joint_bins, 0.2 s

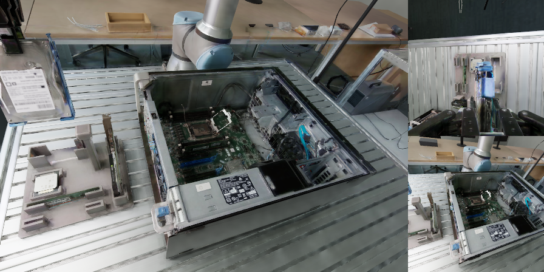R joints 9 -96 103 -102 -69 -170, 301 -419 290, 35 0 -94, -94 1 -35, 25. Camera 724 -274 501, -57 35 -74, 35 92 17

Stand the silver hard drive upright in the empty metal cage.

153 137 99 150 100 153 0
